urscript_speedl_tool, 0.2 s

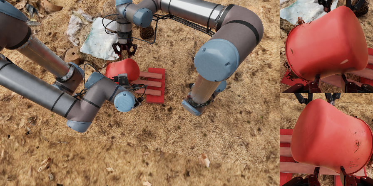R -93 814 438, -5 87 -48, -100 -2 8, 42. L -86 816 268, -8 87 49, 99 1 15, 43. Camera 978, -1 96 27, 100 1 0

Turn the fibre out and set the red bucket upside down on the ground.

speedl(in_tool([0.000, 0.058, -0.007, 0.76, -0.09, 0.46]), a=5) # right
rq_move(134) # right
speedl(in_tool([0.016, -0.055, 0.002, -0.77, -0.11, -0.43]), a=5) # left
rq_move(133) # left
